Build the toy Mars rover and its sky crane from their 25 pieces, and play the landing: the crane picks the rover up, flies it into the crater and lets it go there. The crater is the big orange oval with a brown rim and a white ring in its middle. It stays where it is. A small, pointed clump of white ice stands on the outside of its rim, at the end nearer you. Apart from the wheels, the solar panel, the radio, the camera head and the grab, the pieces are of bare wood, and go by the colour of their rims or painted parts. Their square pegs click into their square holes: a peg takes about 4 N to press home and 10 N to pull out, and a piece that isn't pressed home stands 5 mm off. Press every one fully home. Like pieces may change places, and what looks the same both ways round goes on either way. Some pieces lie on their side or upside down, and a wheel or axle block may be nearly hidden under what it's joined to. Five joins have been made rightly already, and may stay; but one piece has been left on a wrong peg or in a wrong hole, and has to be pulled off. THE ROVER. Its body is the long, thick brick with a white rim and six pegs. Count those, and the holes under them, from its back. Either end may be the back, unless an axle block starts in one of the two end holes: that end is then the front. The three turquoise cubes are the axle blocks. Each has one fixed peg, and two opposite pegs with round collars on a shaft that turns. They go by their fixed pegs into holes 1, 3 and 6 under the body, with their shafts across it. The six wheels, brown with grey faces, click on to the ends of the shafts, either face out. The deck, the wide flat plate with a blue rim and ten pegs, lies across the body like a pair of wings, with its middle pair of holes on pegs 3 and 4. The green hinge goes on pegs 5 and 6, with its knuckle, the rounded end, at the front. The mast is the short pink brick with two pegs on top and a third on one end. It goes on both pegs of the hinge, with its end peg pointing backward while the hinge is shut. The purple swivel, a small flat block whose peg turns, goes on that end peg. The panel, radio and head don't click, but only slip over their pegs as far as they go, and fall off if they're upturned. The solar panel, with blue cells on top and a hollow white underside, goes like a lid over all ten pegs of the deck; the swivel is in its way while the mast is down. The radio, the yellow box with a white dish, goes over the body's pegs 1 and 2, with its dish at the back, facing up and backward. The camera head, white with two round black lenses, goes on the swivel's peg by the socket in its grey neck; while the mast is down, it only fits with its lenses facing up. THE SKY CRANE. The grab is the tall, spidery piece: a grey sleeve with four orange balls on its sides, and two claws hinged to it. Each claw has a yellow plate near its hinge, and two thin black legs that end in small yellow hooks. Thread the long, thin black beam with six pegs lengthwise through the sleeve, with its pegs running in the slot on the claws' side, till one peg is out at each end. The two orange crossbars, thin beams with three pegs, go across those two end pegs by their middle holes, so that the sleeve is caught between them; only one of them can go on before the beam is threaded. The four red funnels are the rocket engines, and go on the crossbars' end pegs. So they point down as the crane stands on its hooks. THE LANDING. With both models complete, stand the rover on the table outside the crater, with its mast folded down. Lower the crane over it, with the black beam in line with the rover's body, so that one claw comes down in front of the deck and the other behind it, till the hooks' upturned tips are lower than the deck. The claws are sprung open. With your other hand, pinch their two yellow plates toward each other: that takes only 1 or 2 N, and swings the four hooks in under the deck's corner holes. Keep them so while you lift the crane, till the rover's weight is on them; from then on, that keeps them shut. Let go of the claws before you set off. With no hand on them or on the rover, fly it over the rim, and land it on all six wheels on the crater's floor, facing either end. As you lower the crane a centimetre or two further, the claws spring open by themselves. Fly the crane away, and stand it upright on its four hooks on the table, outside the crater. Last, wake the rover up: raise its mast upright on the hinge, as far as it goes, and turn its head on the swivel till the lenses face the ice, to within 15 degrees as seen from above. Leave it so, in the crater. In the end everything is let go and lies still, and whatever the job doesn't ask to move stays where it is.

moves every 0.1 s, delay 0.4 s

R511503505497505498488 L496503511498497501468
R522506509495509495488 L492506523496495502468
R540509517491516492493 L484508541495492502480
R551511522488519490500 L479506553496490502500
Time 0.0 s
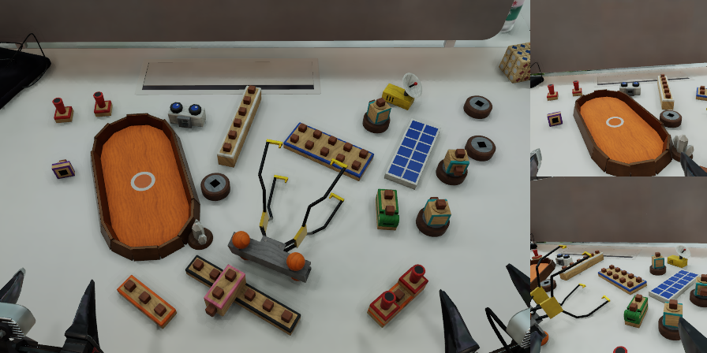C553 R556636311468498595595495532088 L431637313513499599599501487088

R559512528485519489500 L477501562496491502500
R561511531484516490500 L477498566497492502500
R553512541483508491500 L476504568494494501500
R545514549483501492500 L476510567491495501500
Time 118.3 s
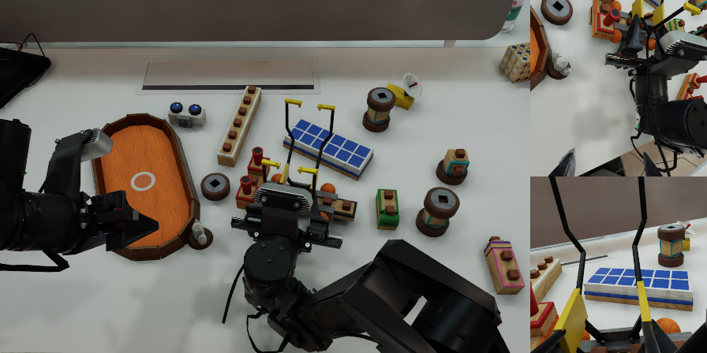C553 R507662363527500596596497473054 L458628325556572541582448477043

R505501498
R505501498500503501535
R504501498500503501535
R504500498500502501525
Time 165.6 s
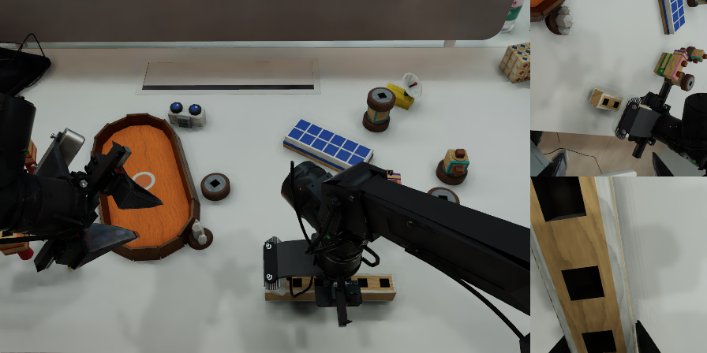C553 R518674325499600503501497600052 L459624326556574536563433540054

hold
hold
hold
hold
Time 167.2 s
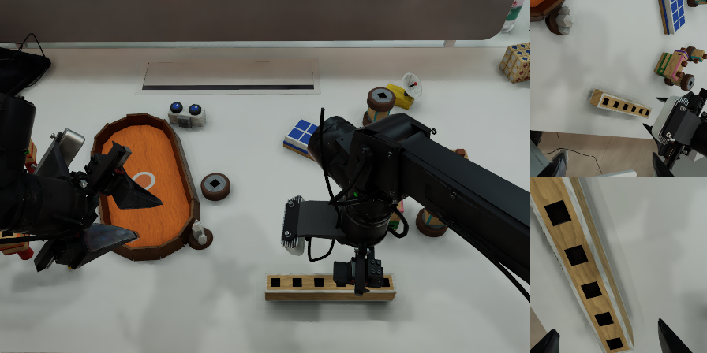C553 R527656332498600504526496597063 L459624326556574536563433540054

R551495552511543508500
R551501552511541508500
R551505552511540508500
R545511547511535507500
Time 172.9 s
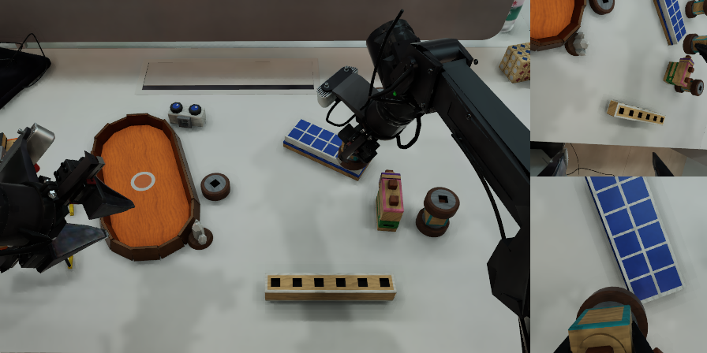C553 R527653377476592531568493573031 L452621324550575544570436530054

R438498459504465501490
R447506451499465499490
R456515443495465497490
R464520438493466496490
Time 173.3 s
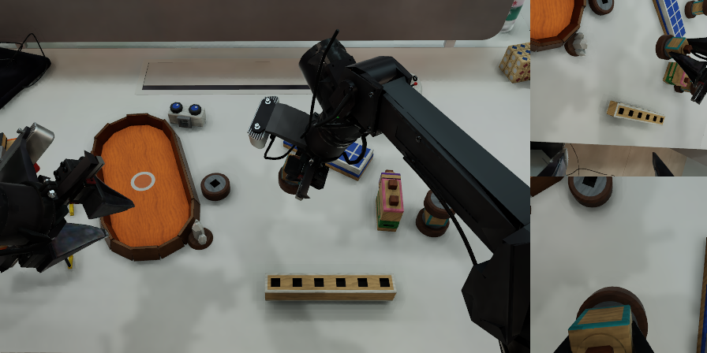C553 R502652363464590523530488595031 L452621324550575544570435530054

R467520438492467496490
R472518446492472497490
R478516455493477498490
R487518472496485500490
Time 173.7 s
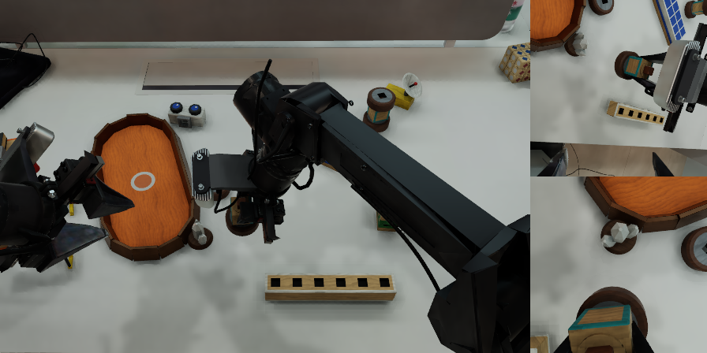C553 R481657342461592502482490598031 L452621324550575544570435530054

R493522485497492501490
R497521494498496501490
R496516498
R497507499
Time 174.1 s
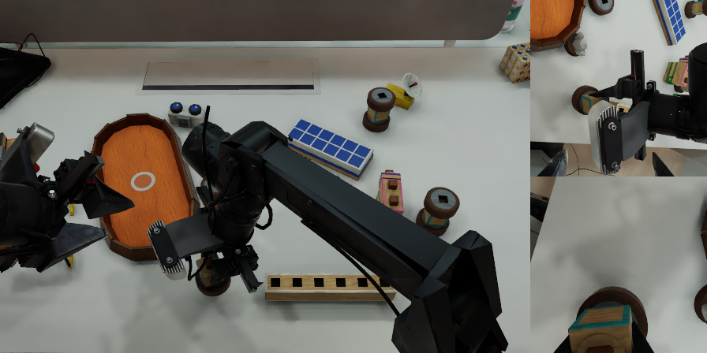C553 R473664326467593485455499589031 L452621324550575544570435530054

R498501498
R499500498
R499500498
R500500498499500500532
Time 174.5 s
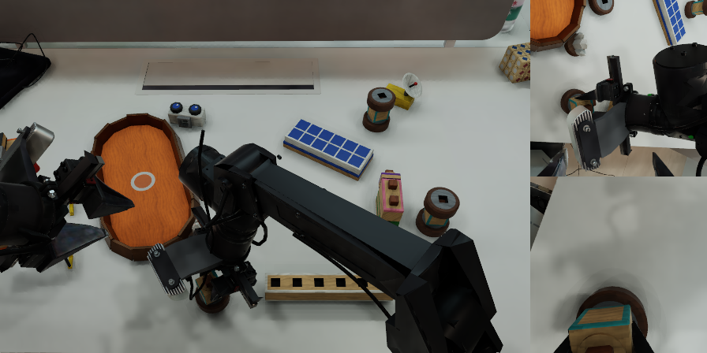C553 R473671324467593482451500587031 L452621324550575544570435530054

R500500498499500500532
R499500498499500500523
R499499498500500501505
R500499498
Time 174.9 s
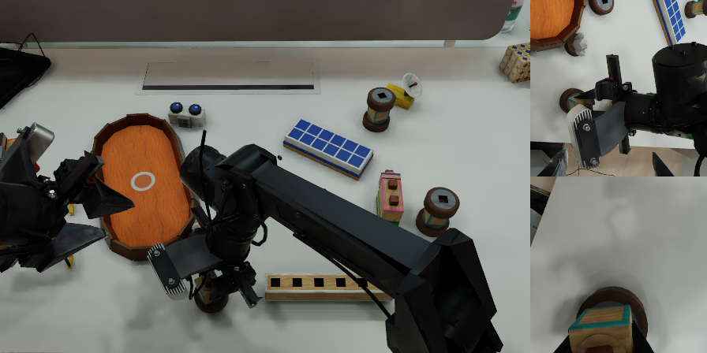C553 R472671324467593482451500587039 L452621324550575544570435530054

R500498499
R498495501
R499495501
R500497500
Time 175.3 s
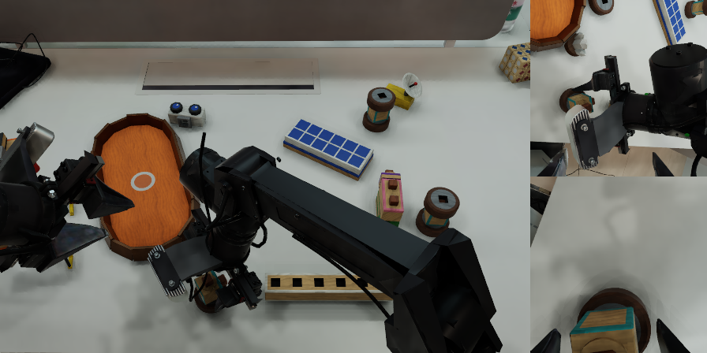C553 R473673324467593481451500587062 L452621324550575544570435530054

R500498500
hold
hold
hold
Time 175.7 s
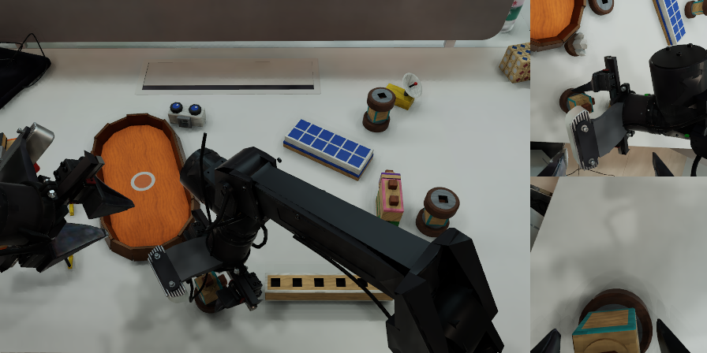C553 R472672324467592481451500587062 L452621324550575544570435530054

R505489503
R510477506
R518468505501503499500
R526467504501505498500
R537473498505511499500 L504506507501505503522
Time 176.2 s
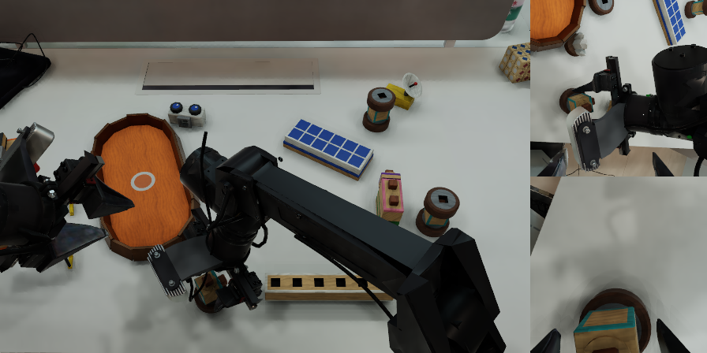C553 R472671324466592482451499587062 L452621324550575544570435530054

R546482493508517499500 L507513515503510507522
R556482493512525501500 L511525528506517513513
R560479495515529504500 L513531538508523517500
R564480498516535506500 L516537545510528521500
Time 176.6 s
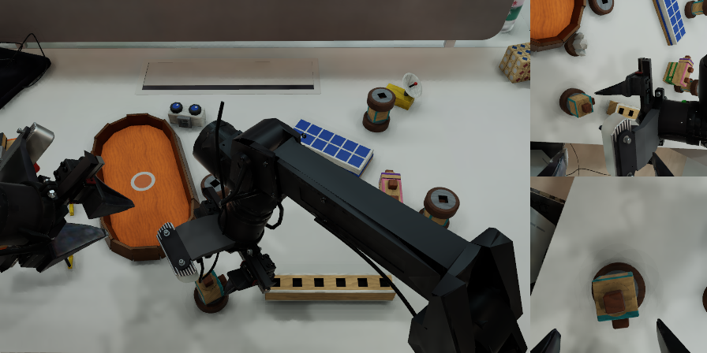C553 R479660325465592484454498589062 L452621324550575544571436529058

R564483501517538507500 L517540548510531522500
R561490507517542510500 L517541548510533522500
R558494512518544513500 L516541548509533522500
R554496516519545517500 L516540546508534521500
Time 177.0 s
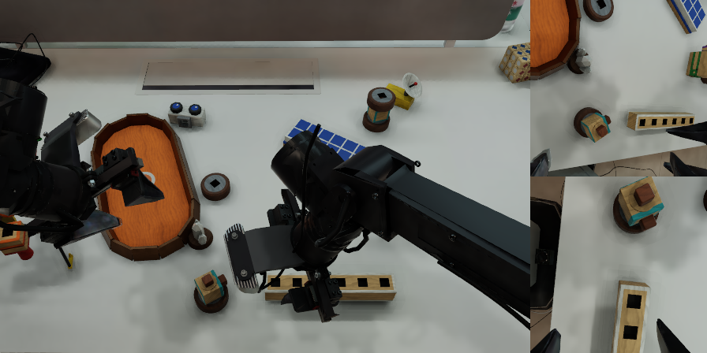C553 R501652319462592507483485597062 L456631335546581537585448509075

R553495518520545519500 L515541544506534521500
R551497522520544522500 L513537537504531519500
R550500524520543523500 L511534532502528517500
R545509531520539523500 L509526525501523513500
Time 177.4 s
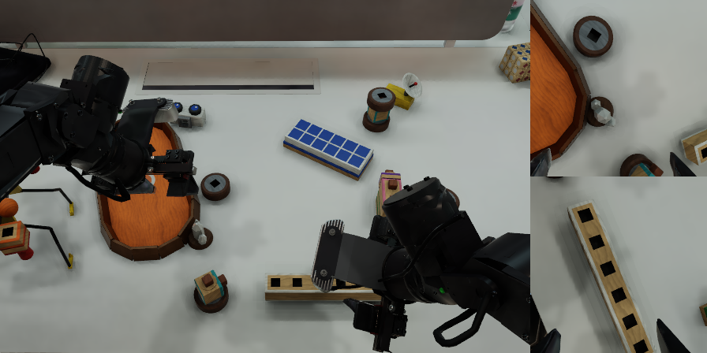C553 R527649319465580549541466585062 L463648356535590528590476464075

R542516538520537523500 L507523520500520511500
R537520542521533522500 L504517512499514508500
R535518543522531522500 L503513507499511506500
R530511538522525519500 L501507501499506503500
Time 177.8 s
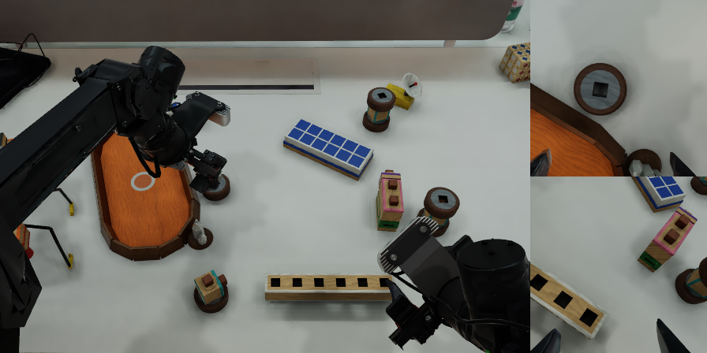C553 R543652325478561576580467550062 L467660369525594522577494436075

R526505532521521517500 L500503499499503501500
R520499524517515513500 L500501498
R516498517513512510500 L500501498
R510495511509508505500 L500502498
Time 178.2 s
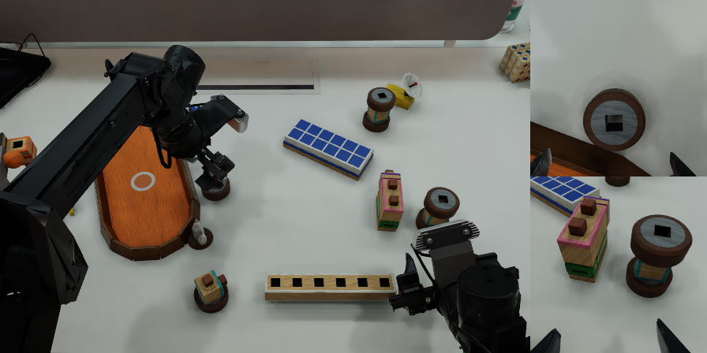C553 R556665338498543590598484510062 L469666375520596518565501424075

R506495505505505502500 L500502498
R505495502503503501500 L500502498
R504497501502503500500 L501501498
R504497501502502500500 L501501499
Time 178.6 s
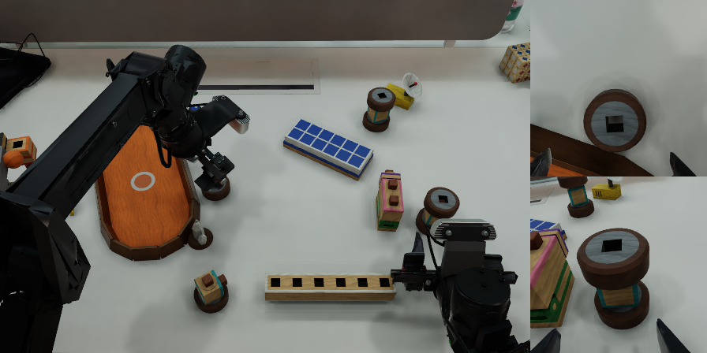C553 R562668346508528596600499492062 L469666375520596518564501423075

R504498501502502500500
R503499501
R503500500
hold
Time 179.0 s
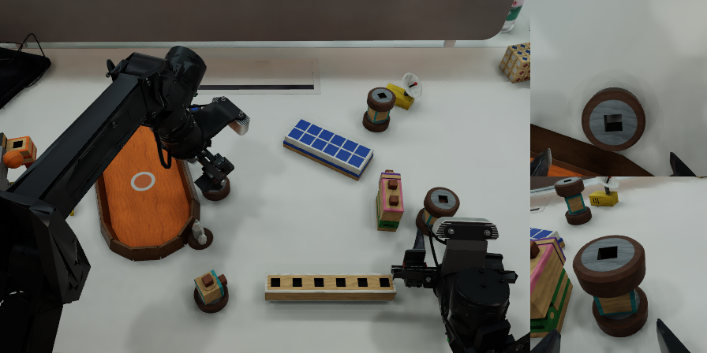C553 R562667346509527596600499491062 L469666375520596517564501423075

hold
hold
hold
R501503510 L502510502
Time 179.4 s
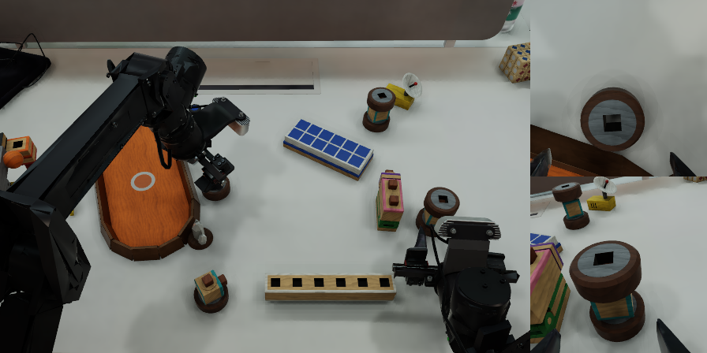C553 R563666346510525596599500490062 L469666375520596517564500423075

R501505520 L504520504500499500500
R501506526 L506527505
R501506525 L506527506
R500505520 L505519507
R499504515 L503514506
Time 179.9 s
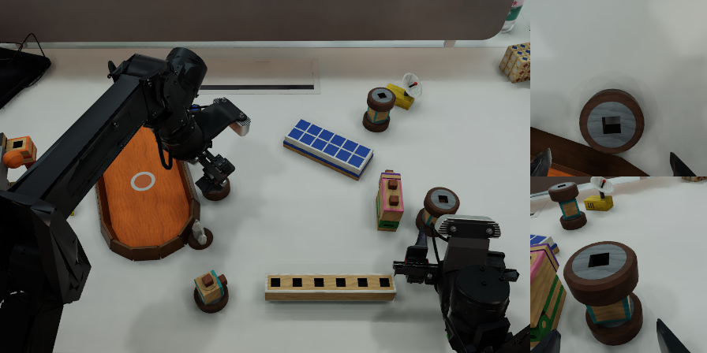C553 R563668350511526596599500489062 L469669375520596517564500423075

R498504507 L501507504
R499503502 L500503502
R498501500498499499460 L499501502501499500464
R498501501498499499460 L499500501501499500464
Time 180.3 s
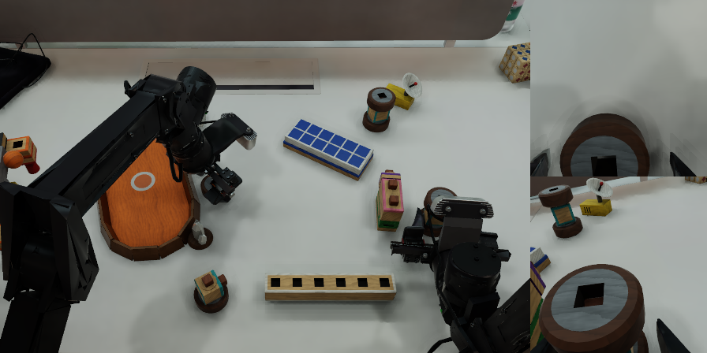C553 R564669358511525596599500489062 L471677376520597516564500423075

R499501501499499499470 L500499502501500500476
R499499501500499500488 L500498502501500500489
R498499500500499500488 L500498501501500500489
R499499500500499500488 L499499501500500501489
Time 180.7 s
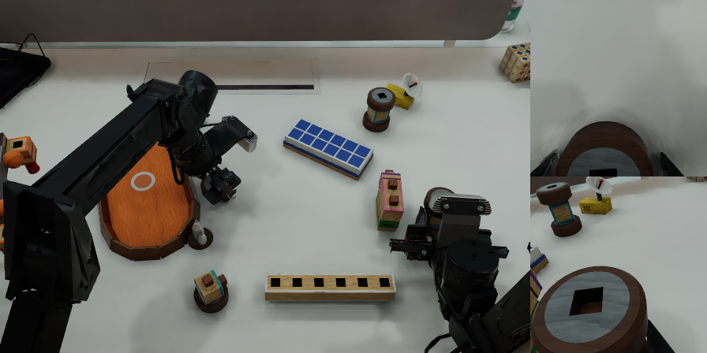C553 R564670358511526596599500489040 L471679376520597516564500423057

hold
hold
L499503498
L499503498
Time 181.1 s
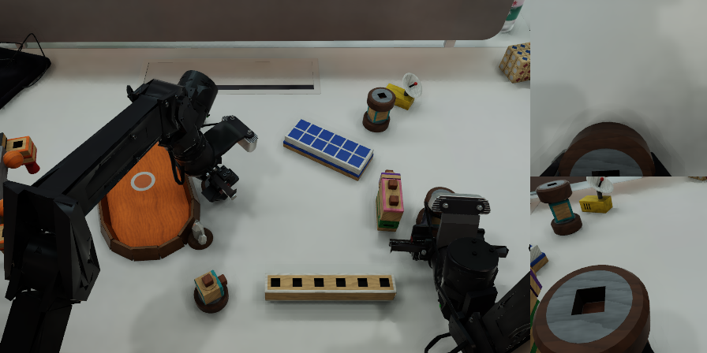C553 R564670358510526596599499489031 L471678376520596517564500423051

L500502499
hold
hold
hold
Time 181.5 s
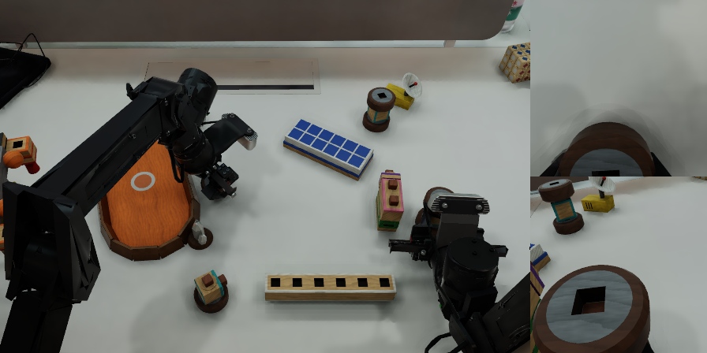C553 R564670358510526596599499490031 L471678377520596517564501423051

hold
R499489500 L500489500
R499478500 L500478500
R498474496498499501490 L500465494
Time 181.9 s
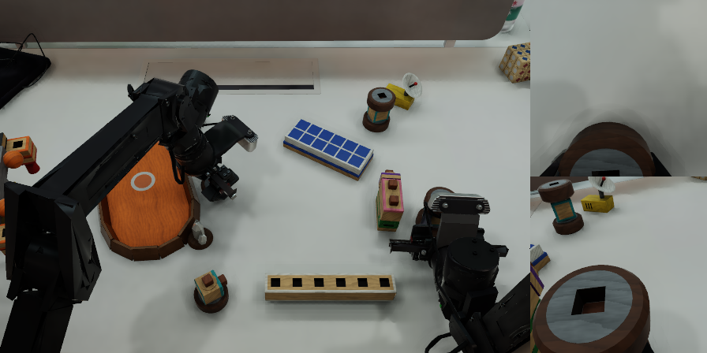C553 R564670358510526596599499490031 L471678376520597517564500423051

R497478491495499501490 L499460487
R494487477488497501490 L499454474
R493494465482495501490 L500447467
R489499452474493502490 L501452461501501499490
R488501445469493502490 L501463458
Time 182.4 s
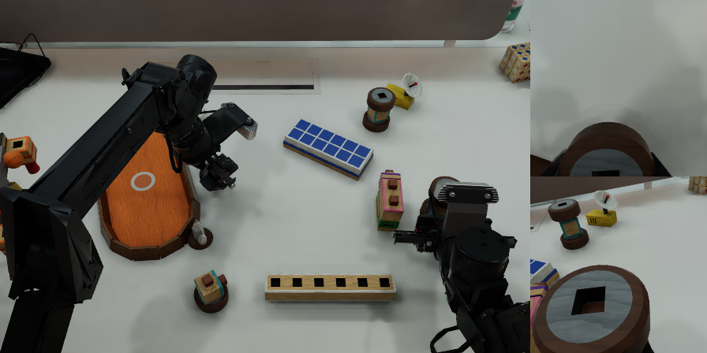C553 R564660357509527596600500491031 L471669375519597516564500423051

R485504446464493502490 L500478452500502500490
R485506449461494502490 L501487448501503499490
R484510454457495502490 L502497444502504499490
R483511459456497502490 L503504444502504499490
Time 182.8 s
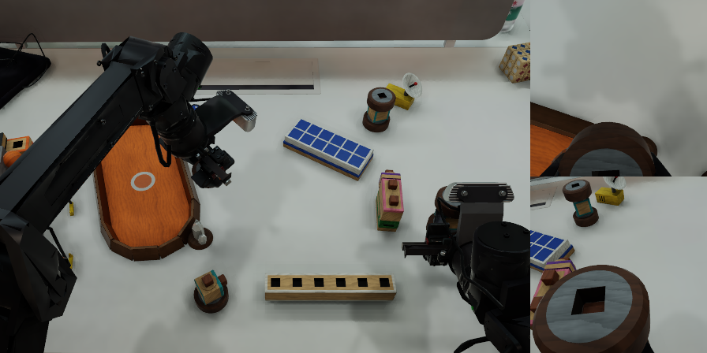C553 R561654342502549587600500498031 L472652361520597516563500422051

R481511465456499501490 L503511451502504499490
R481509469456500500490 L503515459502503498490
R478507480458501499490 L502517474502502498490
R475506489460502498490 L502517484
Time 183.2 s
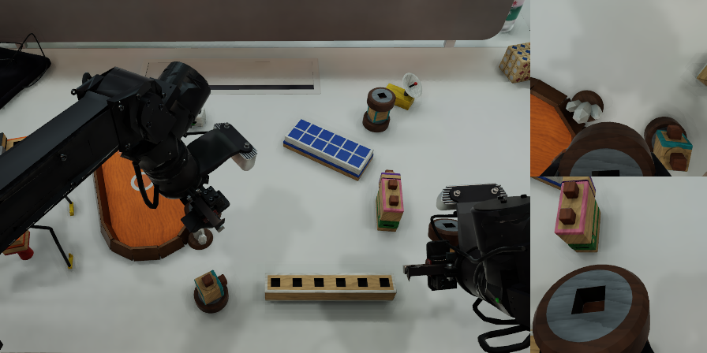C553 R555653329496580560600502505031 L472650341520597514559499419051

R474506497465503497490 L502515495
R475504501468503497490 L501514500
R483507500475503497490 L501507503
R489510496481502497490 L501502502
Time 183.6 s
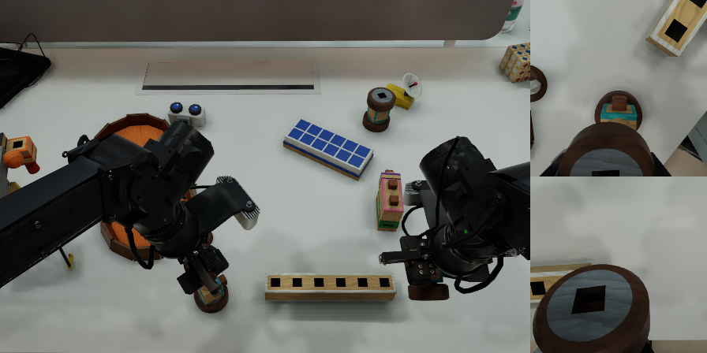C553 R547655323496599513600504504031 L472656326521597513555499416051

R496512492488502497490 L501500502
R498513493494501498490
R500508493496501499490
R500504495
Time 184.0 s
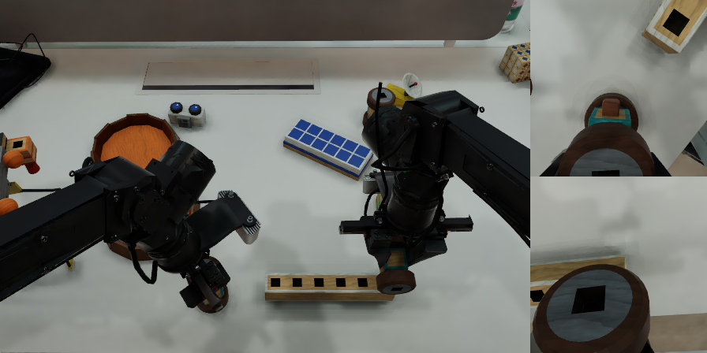C553 R538659327499598479600501501031 L473660325522597514555500416051

R501501495
R501500494497500499490
R501500494
R501500494497500499490
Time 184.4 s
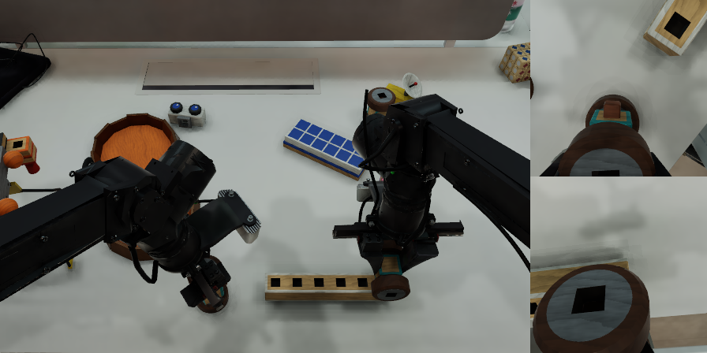C553 R537662326500597476600500500031 L473660325522597514555500417051

R501500495
R500500496
R500500498
hold
hold
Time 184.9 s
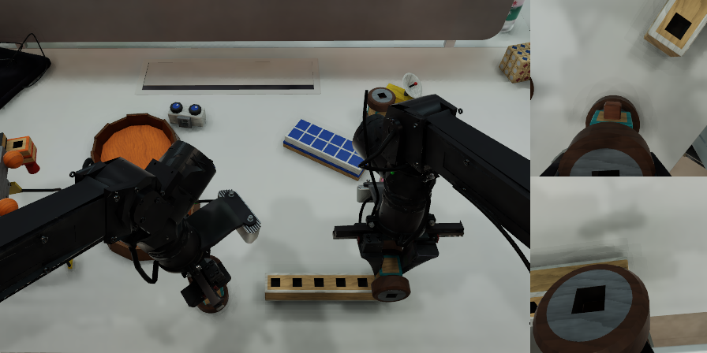C553 R537662326500597475600500500031 L473660325522597514555500417051

hold
R500501501 L500502500499499500490
R500502501500501498490 L500504500499496501490
R500503501 L500504500499497501490
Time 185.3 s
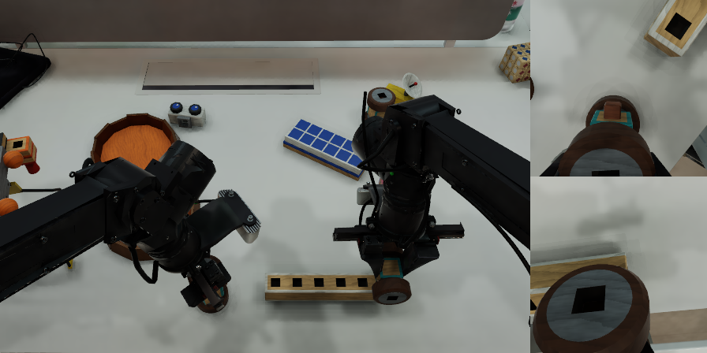C553 R537662325501596474600499500031 L473660325522597514555500417051

R500502501 L500504500
R501502501 L501505499
R501503501 L501505499
R501505501 L500505499
R501506502 L501505500
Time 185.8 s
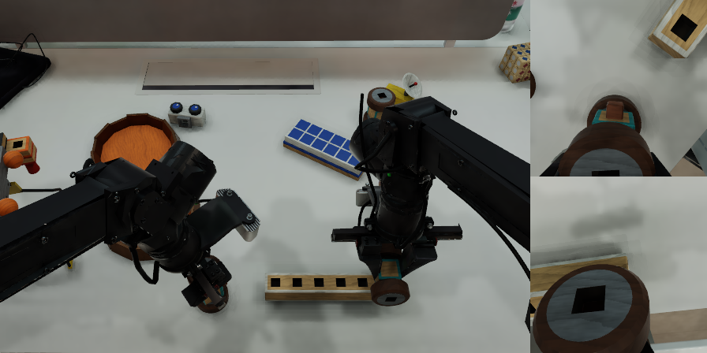C553 R537663325501596473600498499031 L473661325521597515558500418051

R501505502 L501506500
R501505502 L500507500
R501505502 L500506499
R501505502 L500504499
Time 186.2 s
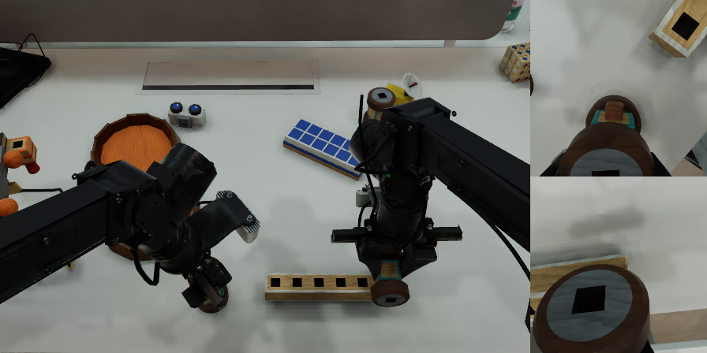C553 R537663324501596473600498499031 L473661325521597515558500419051

R501505502 L500503500
R501505502 L500503500
R501504502 L500503500
R501504502 L500502500
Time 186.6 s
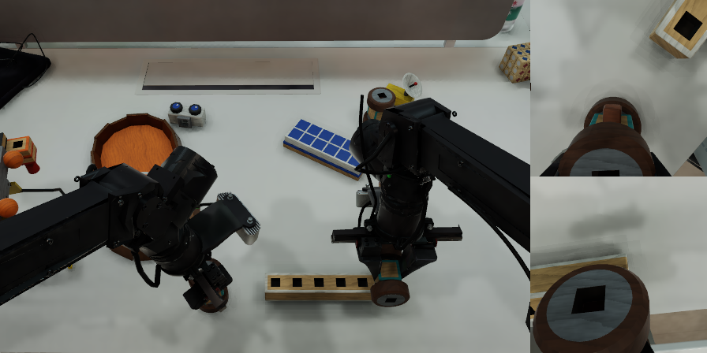C553 R537663324501596473600498499031 L473663325521597515558500419051

R501505502
R501505502
R501504502
R501504502
R501505502
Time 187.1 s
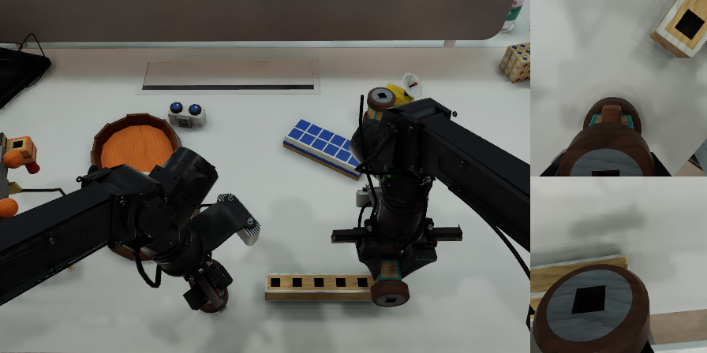C553 R537663324501596473600499499031 L473663325521597514558500419051

R501505502
R501504502
R502500502 L498505497499497501490
R502496502 L495509495497494502490
R502495502 L493511493497495504490
R502494501 L491513491496497505490
R501496500 L492512491496499505490
R501499501 L493509492496499504490
R501500501 L493508493497499504490
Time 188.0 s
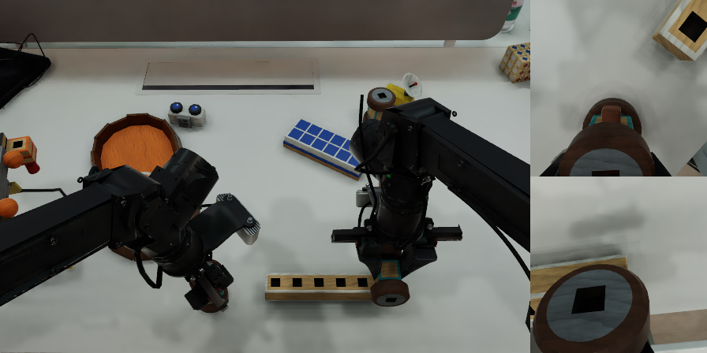C553 R537663325501596473600498499031 L473664325520597515561499421051

R501500501 L493508493497499504490
R501501501 L497504496498500501490
L501500499500500499490
R501501501 L502500500
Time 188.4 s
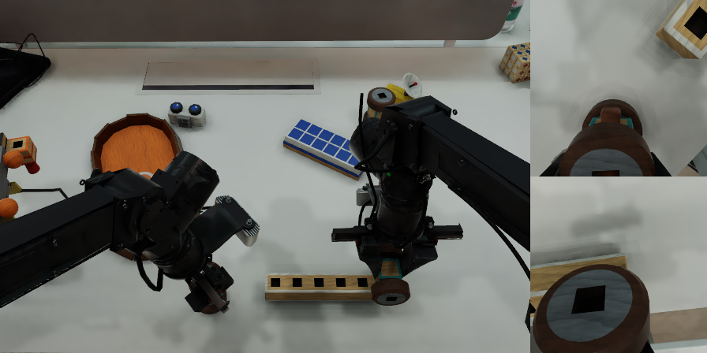C553 R537663325502596473600498499031 L472665325519597515562499421051

R501502501 L503500501501500499490
R501503501 L502500501
R500504501 L502500501
R500503501 L502500501
L502500501
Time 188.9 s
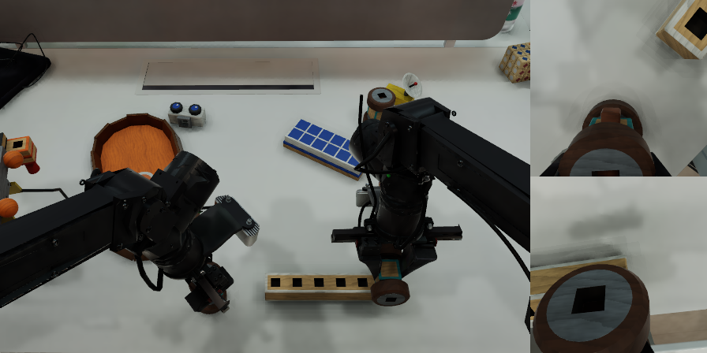C553 R537663325502596473600498499031 L472665325519597515562499421051

L502500501
L502500501
L502500501
hold
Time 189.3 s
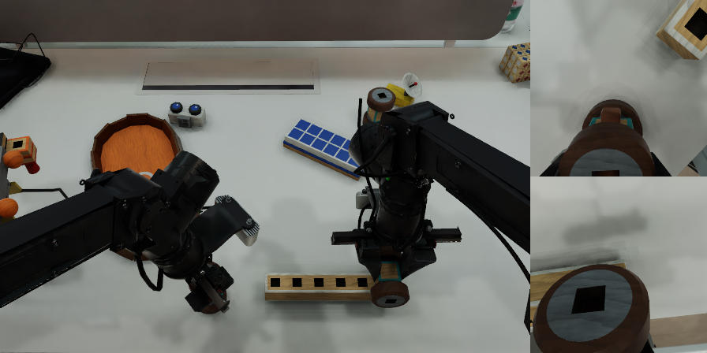C553 R537664325502596473600498499031 L472665325519597515562499421051

hold
hold
L499501498
hold
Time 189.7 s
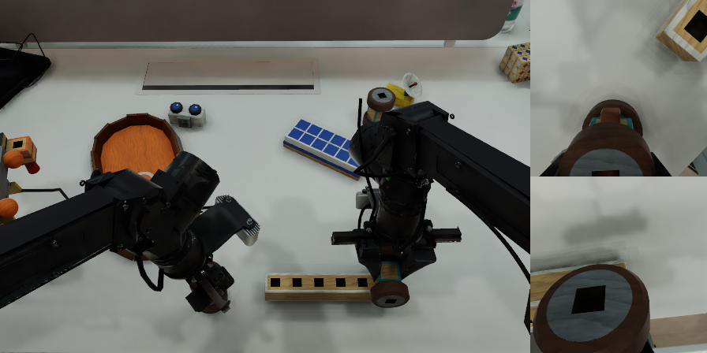C553 R537664325502596473600498499031 L473665325520597515562500421051

R500504502
R500507503502499499490
R500509504
R500509506
R501506505
R500506505
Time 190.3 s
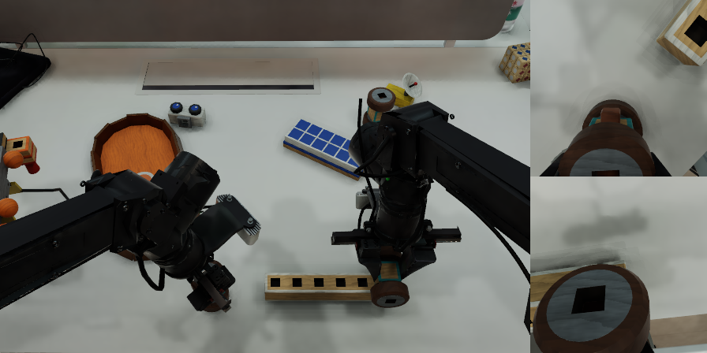C553 R537665325502596473600498499031 L473665325520597516562500421051

R500506505
R500506505
R500503502
R500500500501500500490
R500500499
R500500498499500500490
R500501498
R500501498
